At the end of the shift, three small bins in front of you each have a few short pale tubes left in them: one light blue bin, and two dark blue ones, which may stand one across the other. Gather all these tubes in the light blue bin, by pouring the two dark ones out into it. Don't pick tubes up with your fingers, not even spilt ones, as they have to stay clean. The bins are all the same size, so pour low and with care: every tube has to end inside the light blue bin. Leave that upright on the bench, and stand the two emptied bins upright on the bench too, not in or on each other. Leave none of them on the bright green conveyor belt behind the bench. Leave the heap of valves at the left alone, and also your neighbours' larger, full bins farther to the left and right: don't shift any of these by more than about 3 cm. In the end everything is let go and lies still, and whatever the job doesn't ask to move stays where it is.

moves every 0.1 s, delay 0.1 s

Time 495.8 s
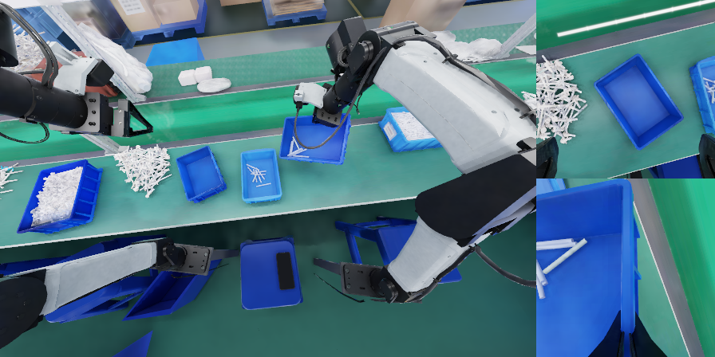C565 R531595341480593530526476593004 L418567316507589546599499486097

hold
hold
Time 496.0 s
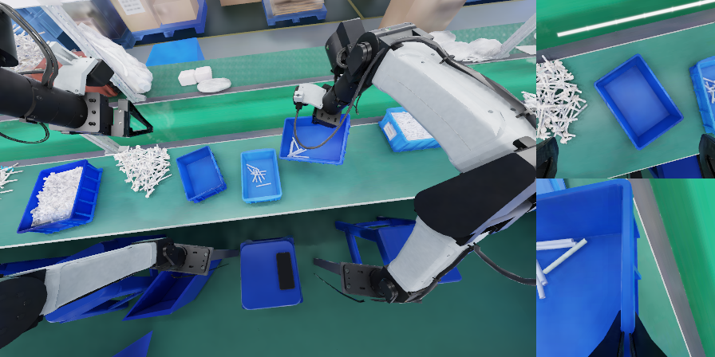C565 R531596342480594529526476594004 L418567316507589546599499486097

R499498500501501498497
R498496499502501496497
R489487496507502490497
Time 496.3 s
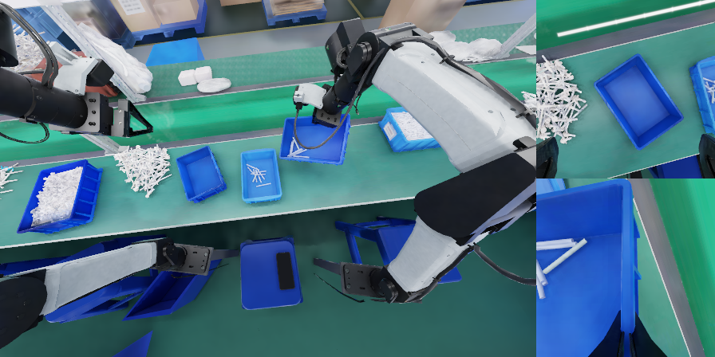C565 R531596342481594530527476593004 L418567316507589546599499486097

R479479493511502485497
R463469487516501480497
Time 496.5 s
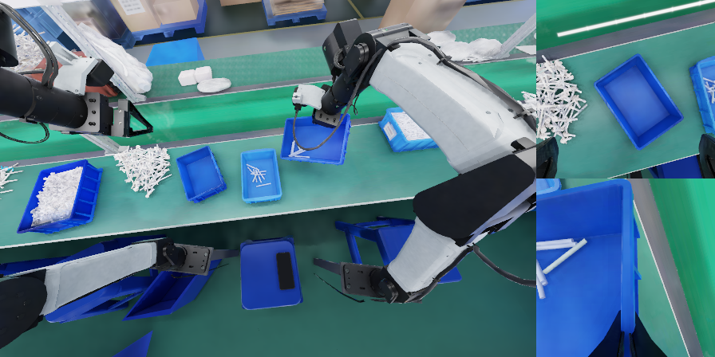C565 R530596341486594531526473593004 L418567316507589546599499486097

R457461485521502477497
R457464483524503475497
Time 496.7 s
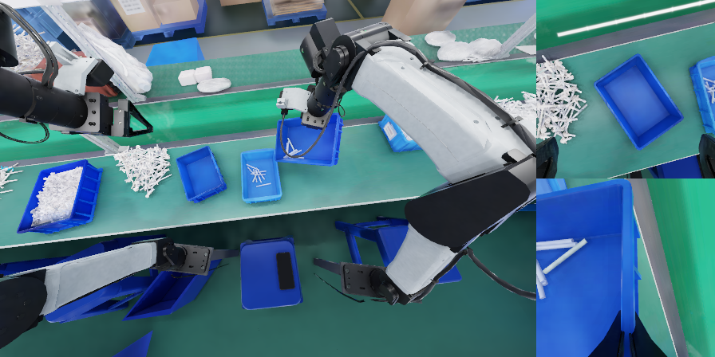C565 R521592338494592538520464591004 L418567316507589546599499486097

R461473483525505474497
R468484484524505473497
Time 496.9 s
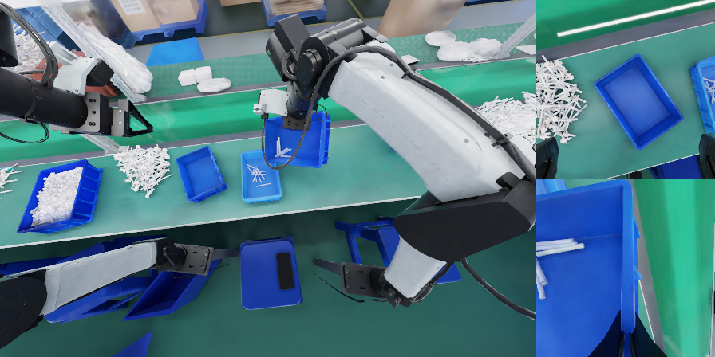C565 R511586334502587549512451586004 L418567316507589546599499486097

R472488486525505473497
R479488489525504474497
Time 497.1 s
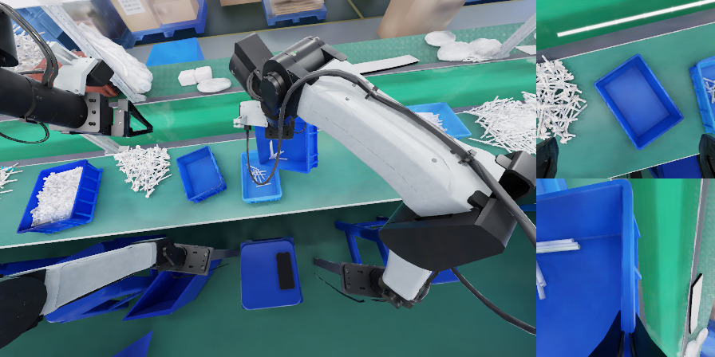C565 R502586330512581557504442581004 L418567316507589546599499486097

R483485491525503475497
R487484494523501477497
